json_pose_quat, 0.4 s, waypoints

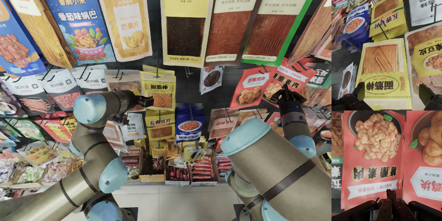R 443 -449 1207, 96 -27 3, 27 96 0, 0. L 410 174 1220, 75 -32 -58, 39 92 0, 87. Camera -113 68 1718, 66 1 -75, -2 -100 -3
{"right": {"position": [0.443, -0.449, 1.207], "rotation": [0.713, 0.095, 0.689, -0.095], "gripper": 0.000}, "left": {"position": [0.410, 0.174, 1.220], "rotation": [0.446, 0.177, 0.872, -0.092], "gripper": 0.087}}

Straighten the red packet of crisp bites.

{"right": {"position": [0.464, -0.509, 1.208], "rotation": [0.717, 0.090, 0.685, -0.095]}, "left": {"position": [0.426, 0.037, 1.210], "rotation": [0.585, 0.215, 0.764, -0.165], "gripper": 0.088}}
